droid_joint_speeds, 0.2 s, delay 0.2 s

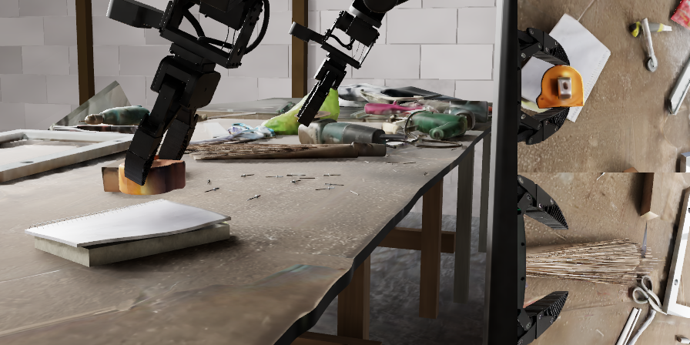R joints 38 -36 -9 -108 -28 36 7, 258 -401 74, 50 9 -86, 18 -98 0, 105. L joints -13 71 -59 -102 83 18 26, 329 363 84, 41 -4 -91, -9 -100 0, 75. Camera -23 1308 243, 21 -96 -16, -98 -21 0

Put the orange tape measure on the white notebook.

[0.00, 0.00, 0.00, 0.00, 0.00, 0.00, 0.00, 0.00, 0.00, -0.01, 0.00, 0.12, -0.04, -0.01, -0.10, 0.53]
